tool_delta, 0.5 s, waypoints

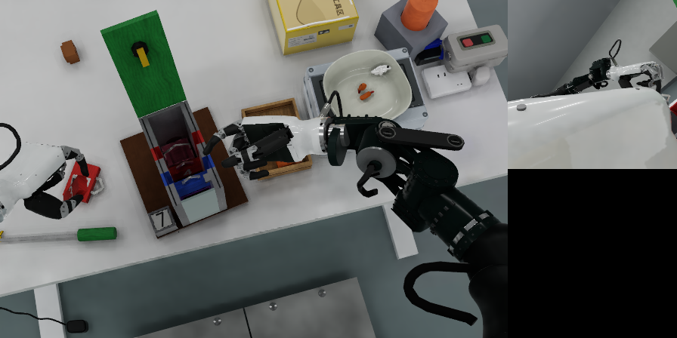R -53 878 286, -86 -43 -26, -51 68 53, 50, tips -27 115 162, -30 185 177, -33 125 126, -53 131 115, -72 137 105. L -265 953 263, 63 77 -8, 16 -3 99, 29, tips 29 117 194, 31 183 204, 39 130 153, 60 135 147, 81 139 140. Camera 1118, 0 96 29, 100 0 0

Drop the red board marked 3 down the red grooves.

R493477513516526538490t500502500i499496500 L409510489499440503478t500500500
